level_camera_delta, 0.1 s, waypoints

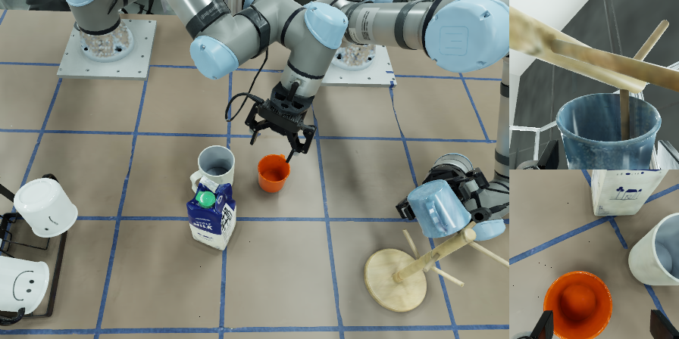R 74 680 440, -24 93 -29, -89 -9 44, 87. L 320 511 240, -58 -58 -57, 66 -75 8, 87. Camera 791, 5 86 50, 100 -6 0

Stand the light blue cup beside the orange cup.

R420449489535481513501 L496496499500500500460
